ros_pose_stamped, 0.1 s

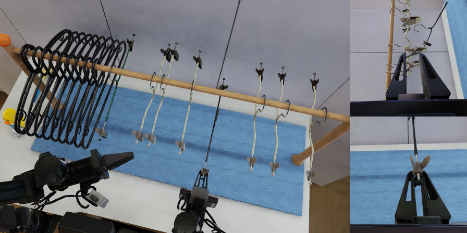R 256 -204 159, 99 -1 -14, -1 -100 0, 12. L 225 0 285, 52 -85 0, 0 0 -100, 21. Camera 51 -167 982, 41 10 -91, 24 -97 0
right_pose: {position: {x: 0.2565, y: -0.2043, z: 0.1587}, orientation: {x: 0.754, y: -0.007, z: 0.656, w: 0.003}}
right_gripper: {position: 0.0120}
left_pose: {position: {x: 0.2246, y: -0.0003, z: 0.2854}, orientation: {x: -0.193, y: 0.680, z: -0.681, w: 0.191}}
left_gripper: {position: 0.0213}

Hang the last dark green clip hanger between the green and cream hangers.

right_pose: {position: {x: 0.2558, y: -0.1380, z: 0.1585}, orientation: {x: 0.754, y: 0.003, z: 0.657, w: -0.002}}
right_gripper: {position: 0.0000}
left_pose: {position: {x: 0.2207, y: 0.0672, z: 0.2900}, orientation: {x: -0.190, y: 0.681, z: -0.682, w: 0.188}}
left_gripper: {position: 0.0216}
